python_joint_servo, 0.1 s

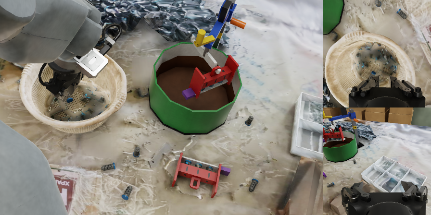R joints 42 -55 -66 123 55 -33 -51, 293 -464 217, 75 29 -59, 35 -94 -1, 89. L joints 104 73 -41 -98 -38 -4 33, 528 259 124, 21 5 -98, -78 61 -14, 23. Camera 9 197 851, 55 -17 -82, -9 -99 14
right.servo_j([0.734, -0.961, -1.153, 2.143, 0.958, -0.579, -0.882])
right.gripper.move(0.089)
left.servo_j([1.822, 1.274, -0.711, -1.702, -0.661, -0.069, 0.568])
left.gripper.move(0.023)

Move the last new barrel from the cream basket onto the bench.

left.servo_j([1.958, 1.350, -0.677, -1.572, -0.436, -0.177, 0.459])
left.gripper.move(0.024)
